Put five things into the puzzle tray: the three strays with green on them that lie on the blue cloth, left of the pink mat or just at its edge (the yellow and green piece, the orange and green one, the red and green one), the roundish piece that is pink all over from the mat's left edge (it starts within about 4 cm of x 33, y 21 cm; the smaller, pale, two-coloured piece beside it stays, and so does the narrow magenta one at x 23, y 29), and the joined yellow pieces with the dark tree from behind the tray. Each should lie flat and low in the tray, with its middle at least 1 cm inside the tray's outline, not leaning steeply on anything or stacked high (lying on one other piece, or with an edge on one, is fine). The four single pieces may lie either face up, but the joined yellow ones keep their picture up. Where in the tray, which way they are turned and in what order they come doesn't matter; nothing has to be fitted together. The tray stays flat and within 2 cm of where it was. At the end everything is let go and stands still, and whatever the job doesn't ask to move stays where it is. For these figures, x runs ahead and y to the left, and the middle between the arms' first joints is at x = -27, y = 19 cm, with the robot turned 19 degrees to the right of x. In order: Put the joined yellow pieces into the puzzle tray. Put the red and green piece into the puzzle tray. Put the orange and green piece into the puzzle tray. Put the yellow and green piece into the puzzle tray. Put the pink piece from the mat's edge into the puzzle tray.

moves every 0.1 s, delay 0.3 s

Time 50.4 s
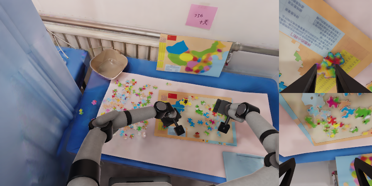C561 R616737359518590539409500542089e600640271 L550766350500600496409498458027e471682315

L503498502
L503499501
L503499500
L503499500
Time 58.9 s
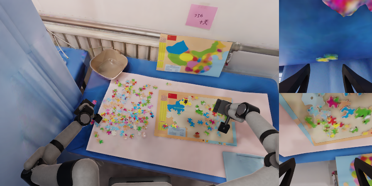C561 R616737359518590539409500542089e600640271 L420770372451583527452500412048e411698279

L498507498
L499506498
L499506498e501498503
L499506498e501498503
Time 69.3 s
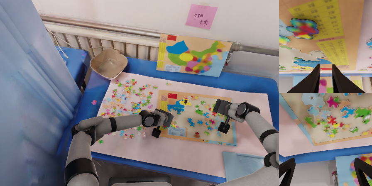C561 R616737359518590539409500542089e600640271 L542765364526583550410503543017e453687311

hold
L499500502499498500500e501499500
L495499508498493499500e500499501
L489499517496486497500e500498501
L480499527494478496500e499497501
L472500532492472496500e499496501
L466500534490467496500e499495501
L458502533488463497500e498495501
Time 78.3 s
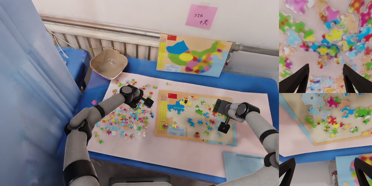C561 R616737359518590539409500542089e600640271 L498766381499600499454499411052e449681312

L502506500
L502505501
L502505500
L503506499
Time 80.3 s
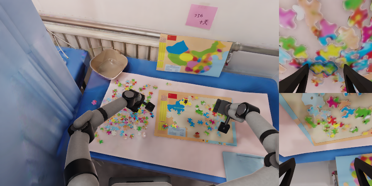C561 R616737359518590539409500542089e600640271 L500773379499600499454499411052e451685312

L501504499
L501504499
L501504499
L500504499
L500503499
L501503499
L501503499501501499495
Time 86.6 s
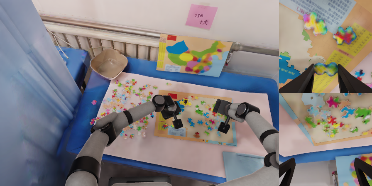C561 R616737359518590539409500542089e600640271 L545765362500600500407500462034e471690314

L505508499
L504507499
L503505498
L504501499500501498514
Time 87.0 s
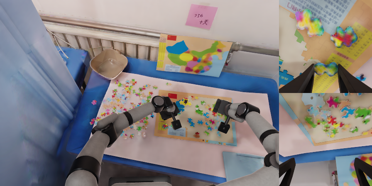C561 R616737359518590539409500542089e600640271 L544770363499600500408499462034e472692314

L504501499500501499514
L503500499500501499509
L504499499
L504499499
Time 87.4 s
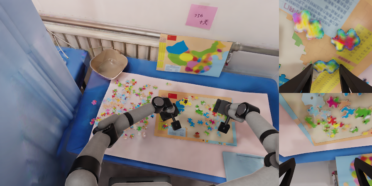C561 R616737359518590539409500542089e600640271 L544771362499600499407499462047e473692313

L504499499
L503496499
L502494499
L499484501
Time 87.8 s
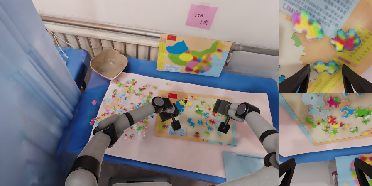C561 R616737359518590539409500542089e600640271 L544772362500600499407499462048e473692313

L496476501
L488471506e486478505
L484471507e485476505
L486483507502498502500
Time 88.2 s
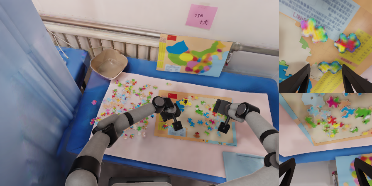C561 R616737359518590539409500542089e600640271 L546768361502600499407501464048e471691314

L493495504
L496502500
L496501500
L497501500
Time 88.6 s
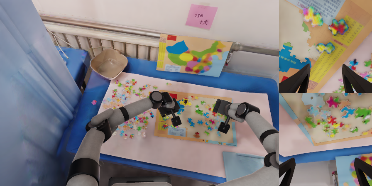C561 R616737359518590539409500542089e600640271 L543758363502600500407502463048e467685315

L497501500
L497501500
L498500500
hold
hold
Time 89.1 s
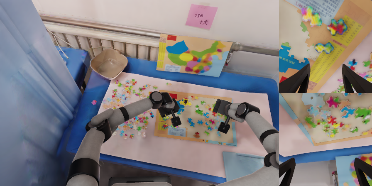C561 R616737359518590539409500542089e600640271 L542758363501600500407501463048e467685315

L495501504500499500500e497501500
L480503515499494498500e488505499
L456505532498488497500e475509498
L428510544497482497500e463514495
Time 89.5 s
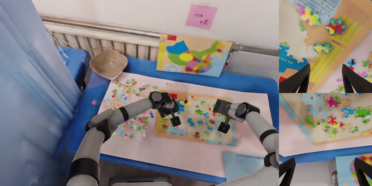C561 R616737359518590539409500542089e600640271 L541759363500600500407500462048e465685315

L403517547497479498500e455516491
L382521543497477499500e450516487
L369522535498476501500e449515482
L364519523499476504500e451512479
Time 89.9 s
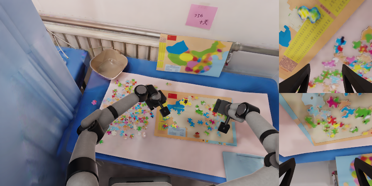C561 R616737359518590539409500542089e600640271 L522759376506600498416505446048e456688313

L369516510499479505500e456509478
L385511501500483505500e463505479
L411506496500488505500e473502483
L447503495500493503500e484502489
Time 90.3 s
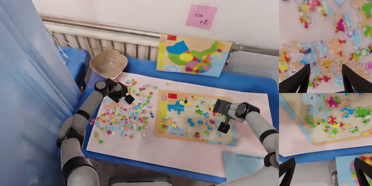C561 R616737359518590539409500542089e600640271 L463766389505600500443503418048e436693306

L480502497e494502495
L497502498
L502501500
L502500500
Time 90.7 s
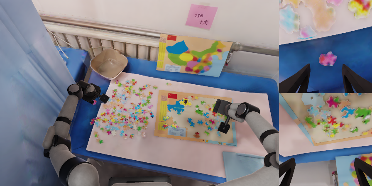C561 R616737359518590539409500542089e600640271 L438766388500600500454500411048e427694300

hold
hold
hold
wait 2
L501503501
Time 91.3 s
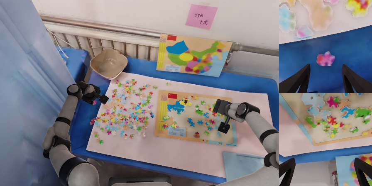C561 R616737359518590539409500542089e600640271 L438767387500600500454500411048e427694300

L500506501
L499508501
L498507501
L499506501
L500506501
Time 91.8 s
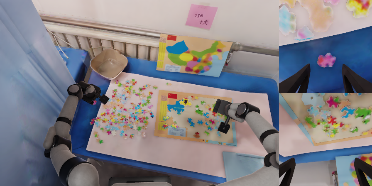C561 R616737359518590539409500542089e600640271 L438768387500600499453499412048e428695300

L499505501e502494503
L499505501e502494504
L499503502
L499500505
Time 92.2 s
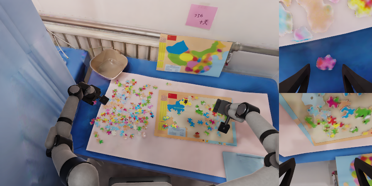C561 R616737359518590539409500542089e600640271 L438771387500600499453499412048e429695301

L500500504
L499500503
L499500503
L499501502
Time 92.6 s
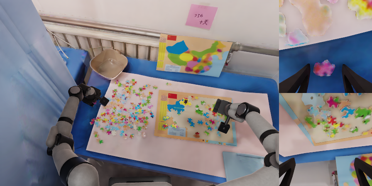C561 R616737359518590539409500542089e600640271 L438773387500600499453499412048e430695302

L499501502
L500502502
L499503501
L499503501
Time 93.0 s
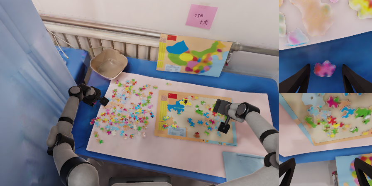C561 R616737359518590539409500542089e600640271 L438773387500600499453499412048e430695302

L499503500
L499504500
L499504499
L499503499
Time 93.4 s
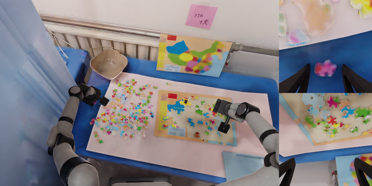C561 R616737359518590539409500542089e600640271 L438773387500600500453500412048e430695302

L499503499
L500504499
L500504499
L500504499
L500503499
L500503500
L500504499
L499504499
L499504499500500500495
L499504499500500500495
L499504499501499500493
L499504499501499500493
L500504499500499499493
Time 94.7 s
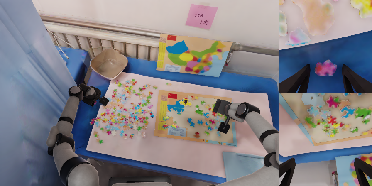C561 R616737359518590539409500542089e600640271 L438773387500600500453500412045e430695302

L500504499500499499493
L500504499500499500493
L500503498500500500493
L501502499500500499493
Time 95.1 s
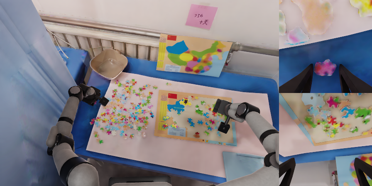C561 R616737359518590539409500542089e600640271 L437773387500600500453500412036e430695302

L501502498500500500493
L499501498500499500493
L500501498500499500493
L500501498500499499493e503501502
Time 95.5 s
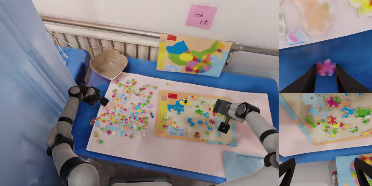C561 R616737359518590539409500542089e600640271 L437773387500600500453500412027e430695302

L501502498500500499495e504501502
L501502499500500500495e505501503
L501497500499500500507e500498500
L500492501e499496501
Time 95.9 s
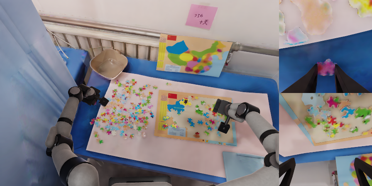C561 R616737359518590539409500542089e600640271 L437773387500600501453501412025e429695301

L504475500
L507459498
L509449500
L507449498
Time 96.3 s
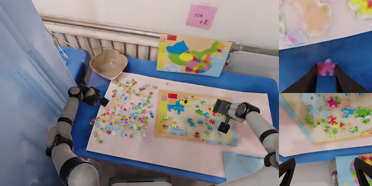C561 R616737359518590539409500542089e600640271 L439772385501600498453499412025e427693300

L511453495
L513454494e490466497
L505470498e494473500
L497482504
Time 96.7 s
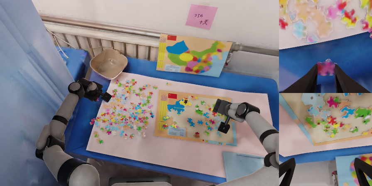C561 R616737359518590539409500542089e600640271 L445755385502600500453500412025e423688298

L495492504
L496498501
L498497501
L498497501
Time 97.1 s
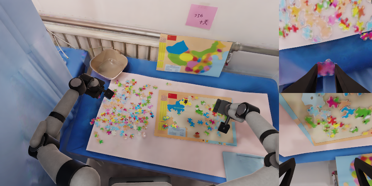C561 R616737359518590539409500542089e600640271 L448746384501600499452500412025e421681298

L498498501
hold
hold
hold
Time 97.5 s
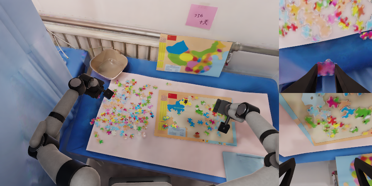C561 R616737359518590539409500542089e600640271 L448746384501600499453500412025e421681297

L505503500500501500500e502501501
L522511498499503500500e508505506
L544521496497506499500e518511512
L572529493496510498500e530517519
L590532488496512498500e540519522
L604531481496515498500e548519522
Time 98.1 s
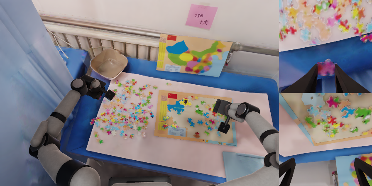C561 R616737359518590539409500542089e600640271 L455750383501600497450498413025e425683300

L613526475498517499500e555517521
L618518469500518500500e561514518
L618510464502520500500e564509514
L613501461504520500500e565504510
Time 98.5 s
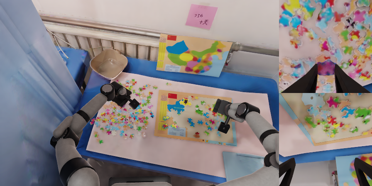C561 R616737359518590539409500542089e600640271 L493765376500600491435493425025e441690308

L605495459506519500500e562500505
L594488461508518499500e558496500
L581484464508516499500e550494497
L564483471508513499500e542493496
